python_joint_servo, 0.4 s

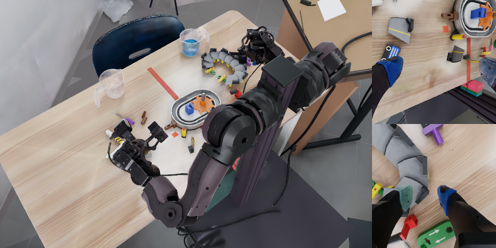R joints 21 18 4 75 15 -32 -67, 338 -282 88, 27 -20 -94, -60 -80 -1, 30. L joints 15 -53 -12 96 -85 -13 61, 237 242 155, 40 -52 -76, -8 -84 54, 92. Camera -261 462 1105, 43 -31 -85, -59 -81 0
right.servo_j([0.371, 0.315, 0.075, 1.309, 0.259, -0.553, -1.164])
right.gripper.move(0.030)
left.servo_j([0.256, -0.932, -0.211, 1.677, -1.489, -0.228, 1.060])
left.gripper.move(0.092)

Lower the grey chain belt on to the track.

right.servo_j([0.380, 0.287, 0.113, 1.304, 0.218, -0.526, -1.163])
right.gripper.move(0.028)
left.servo_j([0.255, -0.929, -0.217, 1.677, -1.489, -0.228, 1.061])
left.gripper.move(0.093)
